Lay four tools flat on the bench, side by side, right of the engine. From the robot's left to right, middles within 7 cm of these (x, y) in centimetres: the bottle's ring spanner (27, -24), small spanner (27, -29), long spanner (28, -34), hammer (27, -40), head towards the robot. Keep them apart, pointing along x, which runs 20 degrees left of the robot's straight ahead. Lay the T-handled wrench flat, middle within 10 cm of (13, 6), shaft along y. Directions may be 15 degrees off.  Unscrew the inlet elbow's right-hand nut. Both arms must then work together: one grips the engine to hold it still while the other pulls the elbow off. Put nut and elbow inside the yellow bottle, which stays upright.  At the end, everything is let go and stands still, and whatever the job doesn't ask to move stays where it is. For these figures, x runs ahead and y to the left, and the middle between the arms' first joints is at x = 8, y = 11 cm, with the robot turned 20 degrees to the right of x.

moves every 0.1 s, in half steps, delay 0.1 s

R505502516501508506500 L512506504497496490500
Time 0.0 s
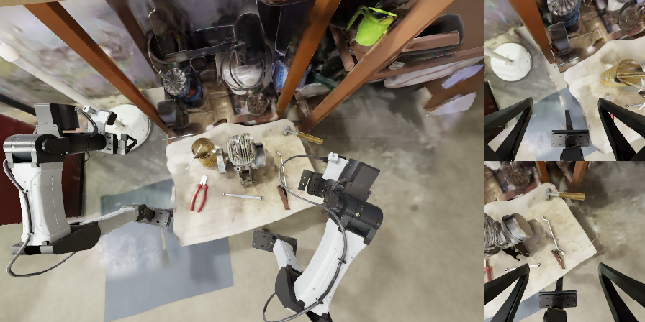C575 R567646275508591541598501480098 L390644308511590543598498479098

R509506534500518510500 L522512507496490482500
R515512557501530516500 L538520509489484472500
R518508572504540518500 L551524509485480463500
R517506581508544516500 L558526506479478459500
R514508584509548517500 L558526504477476457500
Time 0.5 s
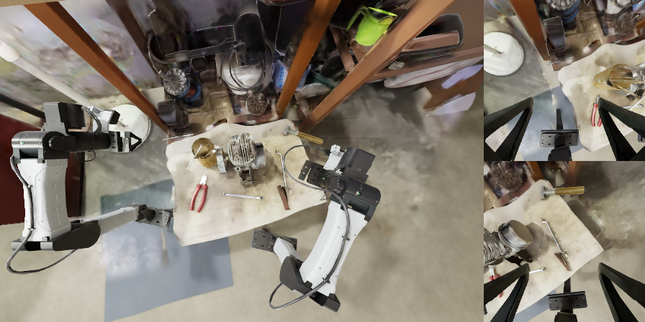C575 R569652283505593536594508466098 L394647309518590539598486488098

R511516581507550518500 L557526501474476458500
R509522580507550518500 L558528496470478460500
R508508559506538512500 L545518497479484469500
R506510558507538510460 L545520494476486472460
R508514566507540510460 L546524492473484469460
